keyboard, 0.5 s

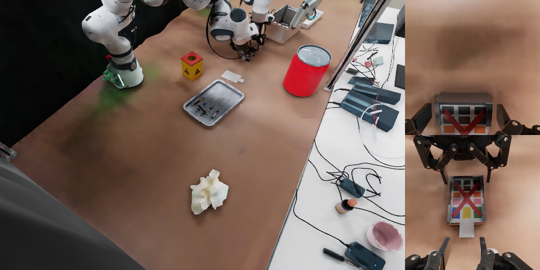R 236 794 1108, 25 87 44, 87 0 -49, 43. L 307 844 1233, -6 99 -11, 87 0 -49, 87. Camera 868, 0 83 56, 100 0 0

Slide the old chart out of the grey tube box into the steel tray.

L> a1 f9 s1 x40
